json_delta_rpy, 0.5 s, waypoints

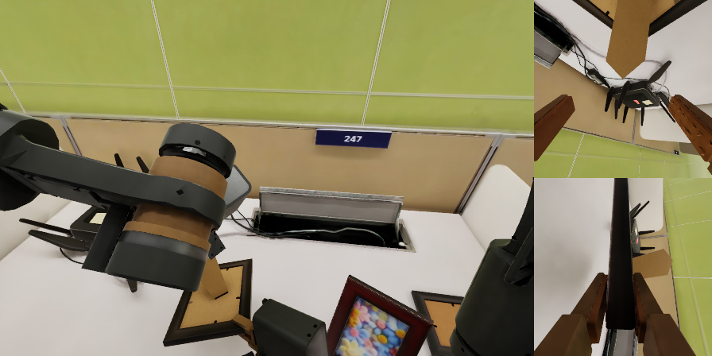R 432 43 159, 58 75 -32, 33 15 93, 14. L 530 120 282, 52 27 -81, -65 74 -17, 68. Base. Camera 227 -3 597, 82 0 -57, -1 -100 -1

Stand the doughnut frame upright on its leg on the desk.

{"right": {"position": {"x": 26.7, "y": -34.4, "z": 29.7}, "rotation": {"roll": -9.7, "pitch": 24.2, "yaw": -17.2}, "grip": 0.00}, "left": {"position": {"x": 36.0, "y": -42.2, "z": 17.0}, "rotation": {"roll": -32.7, "pitch": -8.2, "yaw": -7.2}, "grip": 0.65}}
